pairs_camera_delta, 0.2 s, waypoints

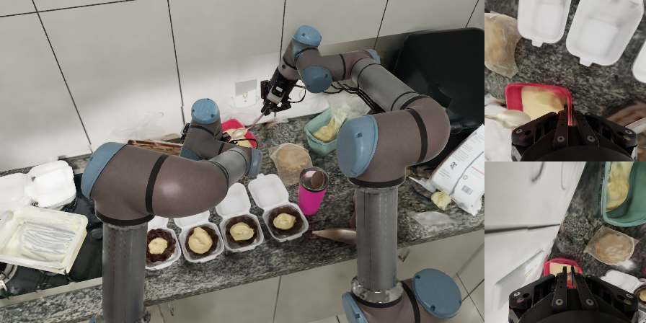R 80 -167 1469, -35 60 72, 59 74 -33, 11. L -91 -21 1495, 3 37 93, -79 58 -21, 7. Camera 1214, 0 -63 -78

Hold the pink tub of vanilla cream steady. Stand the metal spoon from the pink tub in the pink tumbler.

R: position x=+0 y=-2 z=-2 rotation rx=+0.2 ry=+0.0 rz=+0.0 grip=-10 | L: position x=+0 y=+2 z=+0 rotation rx=-0.4 ry=-0.1 rz=+0.1 grip=-7
